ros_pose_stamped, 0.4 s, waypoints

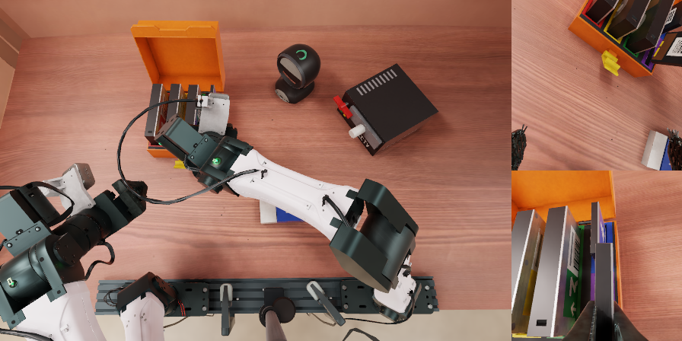R 374 133 159, 77 8 -64, -5 -98 -18, 9. L 194 285 213, 62 -17 -77, 35 -82 46, 91. Camera 58 28 787, 31 1 -95, -1 -100 -2
right_pose: {position: {x: 0.3736, y: 0.1335, z: 0.1589}, orientation: {x: -0.903, y: 0.061, z: -0.419, w: 0.074}}
right_gripper: {position: 0.0093}
left_pose: {position: {x: 0.1940, y: 0.2854, z: 0.2127}, orientation: {x: 0.908, y: 0.247, z: 0.293, w: 0.172}}
left_gripper: {position: 0.0909}

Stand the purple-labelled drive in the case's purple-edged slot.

right_pose: {position: {x: 0.3754, y: 0.1341, z: 0.1434}, orientation: {x: -0.905, y: 0.059, z: -0.414, w: 0.080}}
right_gripper: {position: 0.0000}
left_pose: {position: {x: 0.1939, y: 0.2853, z: 0.2126}, orientation: {x: 0.908, y: 0.247, z: 0.292, w: 0.172}}
left_gripper: {position: 0.0910}
